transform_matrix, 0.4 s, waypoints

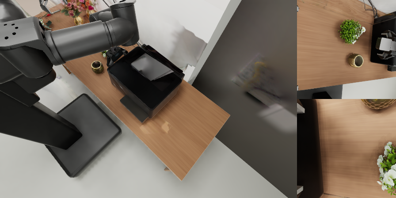R 351 -129 86, 16 -20 -97, 99 0 16, 106. L 285 289 258, 5 -59 -81, -100 -9 0, 107. Camera 12 -648 863, 33 27 -90, 69 -72 4
right matrix: 0.032 0.987 0.160 0.351 0.981 0.000 -0.196 -0.129 -0.193 0.164 -0.967 0.086; gripper: 0.106
left matrix: 0.070 -0.996 0.053 0.285 -0.804 -0.088 -0.588 0.289 0.590 -0.001 -0.807 0.258; gripper: 0.107

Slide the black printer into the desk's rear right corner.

right matrix: 0.030 0.985 0.172 0.355 0.980 0.005 -0.198 -0.134 -0.196 0.175 -0.965 0.088; gripper: 0.107
left matrix: 0.071 -0.996 0.053 0.285 -0.805 -0.088 -0.587 0.289 0.589 -0.001 -0.808 0.258
